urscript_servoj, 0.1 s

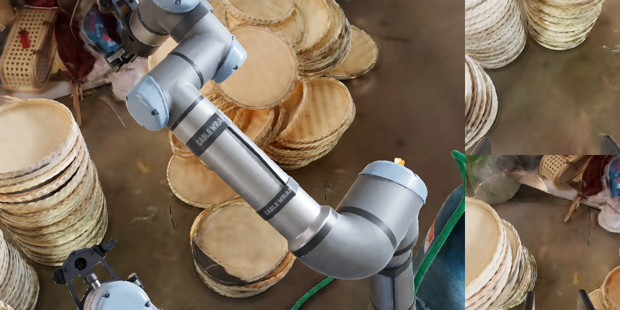R joints -73 -108 -45 -84 89 8, 719 -148 585, 54 14 -83, 16 -98 -6, 39. L joints -76 -53 -111 -76 83 12, 374 146 430, 50 0 -86, 1 -100 0, 88. Camera -93 210 1408, 47 -37 -80, -62 -79 0
servoj([-1.2801, -1.8803, -0.7829, -1.4628, 1.5505, 0.1335]) # right
rq_move(142) # right
servoj([-1.3293, -0.9330, -1.9387, -1.3248, 1.4555, 0.2025]) # left
rq_move(0) # left

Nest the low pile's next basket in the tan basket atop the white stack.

servoj([-1.2798, -1.8792, -0.7795, -1.4654, 1.5502, 0.1336]) # right
